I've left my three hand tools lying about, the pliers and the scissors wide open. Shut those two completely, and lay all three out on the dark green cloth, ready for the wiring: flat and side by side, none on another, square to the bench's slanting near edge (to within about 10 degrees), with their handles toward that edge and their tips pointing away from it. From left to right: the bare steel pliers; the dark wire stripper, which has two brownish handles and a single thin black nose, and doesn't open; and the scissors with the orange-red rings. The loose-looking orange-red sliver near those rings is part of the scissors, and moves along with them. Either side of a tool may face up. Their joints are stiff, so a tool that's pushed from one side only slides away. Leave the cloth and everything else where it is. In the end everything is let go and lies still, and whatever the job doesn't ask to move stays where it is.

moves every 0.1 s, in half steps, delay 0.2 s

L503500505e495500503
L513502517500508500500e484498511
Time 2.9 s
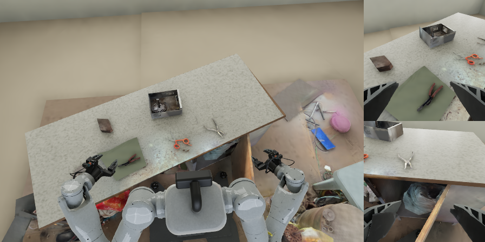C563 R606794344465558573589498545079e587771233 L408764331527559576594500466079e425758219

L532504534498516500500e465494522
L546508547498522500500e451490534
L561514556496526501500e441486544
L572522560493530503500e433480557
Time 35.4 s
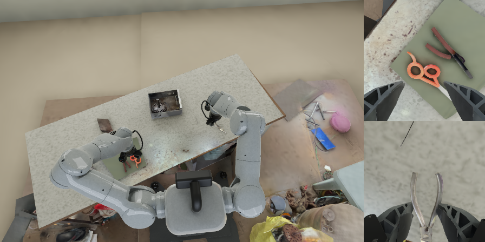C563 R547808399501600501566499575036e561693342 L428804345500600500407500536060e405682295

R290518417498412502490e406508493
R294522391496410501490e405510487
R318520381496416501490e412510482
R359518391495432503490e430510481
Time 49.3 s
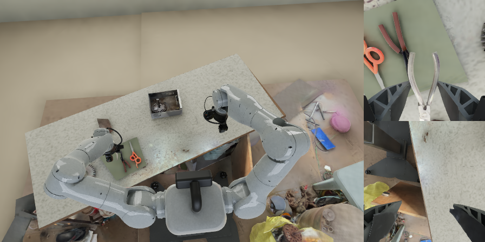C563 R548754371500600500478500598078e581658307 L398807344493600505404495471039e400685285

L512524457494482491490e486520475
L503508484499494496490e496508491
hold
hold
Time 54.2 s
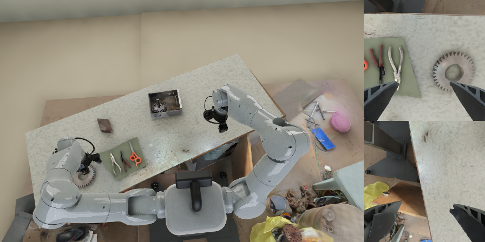C563 R548754371500600500478500598078e581658307 L379784324500600500410500457078e406672266

hold
hold
hold
hold
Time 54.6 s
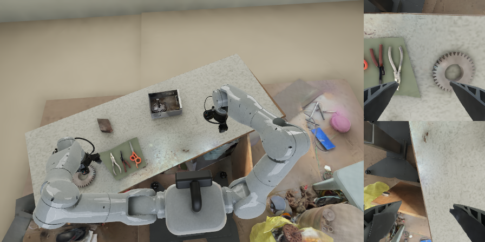C563 R548754371500600500478500598078e581658307 L379784324500600500410500457078e406672266

done
